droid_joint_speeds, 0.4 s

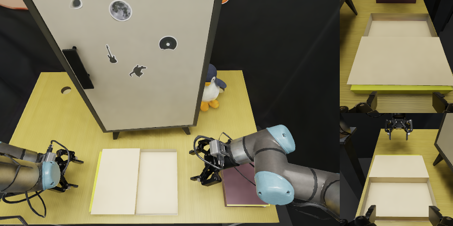R joints 76 -93 149 -132 -46 71, 315 -70 210, 0 71 -71, 100 1 0, 85. L joints 102 -68 145 -158 -127 285, 314 355 108, 0 -62 -78, -100 0 0, 87. Camera 83 -2 918, 53 1 -84, 1 -100 -1

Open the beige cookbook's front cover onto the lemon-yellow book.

[-0.03, -0.03, 0.00, 0.06, -0.01, -0.04, 0.03, 0.00, -0.01, 0.00, 0.01, 0.00, 0.00, 0.00]
